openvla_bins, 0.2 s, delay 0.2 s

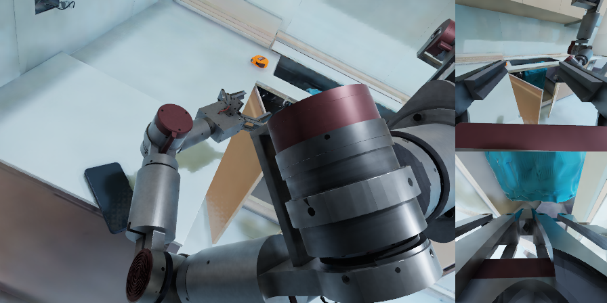R 442 57 1325, 32 10 94, 66 -74 -14, 0. L 79 -126 870, 62 -35 71, 71 64 -30, 81. Camera 621, 35 -66 -66

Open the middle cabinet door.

131 134 122 128 128 128 1 128 128 128 128 128 128 255
